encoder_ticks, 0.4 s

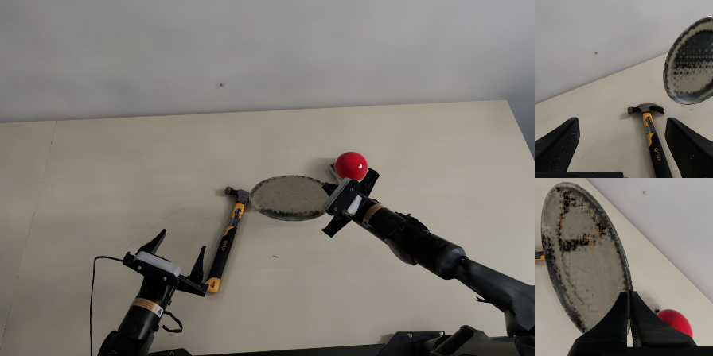R joints 23 81 -38 -11 -9 -16, 342 -98 201, 74 46 -49, 66 -66 37, 2. L joints -21 38 -6 1 -11 11, 228 217 218, 91 -32 -27, -39 -90 -22, 79. Camera -36 60 956, 48 -3 -88, -6 -100 0
2309,2971,1619,1928,1945,1866,2,1813,2481,1984,2063,1927,2176,79

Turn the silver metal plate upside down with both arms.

2219,3031,1565,1569,1645,1990,0,2055,2818,1793,2764,1524,1803,60
